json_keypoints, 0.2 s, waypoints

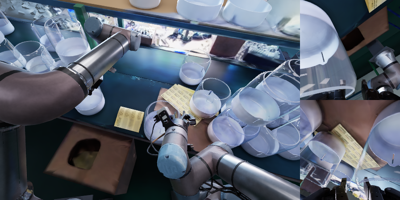R 349 -191 206, 74 -37 -56, 17 91 -39, 34. L 512 244 199, -70 46 -55, -70 -59 40, 31. Camera 72 5 757, 55 -10 -83, -10 -99 5
{"right": {"points": [259.5, -145.9, 272.9, 344.0, -215.3, 216.5, 353.1, -166.5, 195.8]}, "left": {"points": [596.3, 189.7, 265.5, 494.7, 229.3, 209.5, 530.1, 259.3, 189.3]}}

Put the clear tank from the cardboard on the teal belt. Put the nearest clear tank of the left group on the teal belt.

{"right": {"points": [263.6, -148.5, 271.4, 350.7, -202.4, 208.0, 354.0, -184.2, 200.3]}, "left": {"points": [592.3, 192.1, 263.8, 501.6, 240.7, 201.4, 515.6, 252.6, 193.4]}}
